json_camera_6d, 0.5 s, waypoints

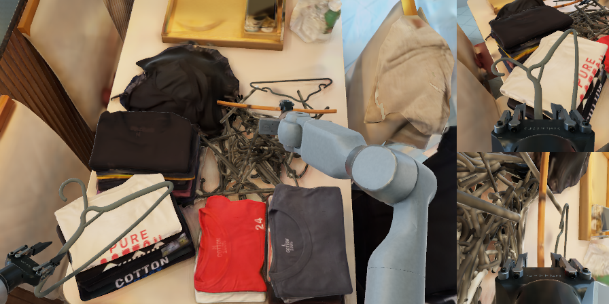R 165 -131 1364, -2 -30 96, 5 -95 -29, 41. L -411 232 1042, 33 -22 92, 85 50 -19, 45. Camera 1227, 0 -46 -89
{"right": {"position": [0.165, -0.131, 1.364], "rotation": [-0.998, -0.047, -0.033, 0.054, -0.954, -0.294], "gripper": 0.041}, "left": {"position": [-0.411, 0.232, 1.042], "rotation": [0.416, -0.838, -0.354, 0.846, 0.499, -0.189], "gripper": 0.045}}

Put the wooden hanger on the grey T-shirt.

{"right": {"position": [0.165, -0.134, 1.370], "rotation": [-0.998, -0.050, -0.035, 0.058, -0.954, -0.295], "gripper": 0.000}, "left": {"position": [-0.422, 0.224, 0.986], "rotation": [0.409, -0.838, -0.361, 0.848, 0.495, -0.189], "gripper": 0.045}}
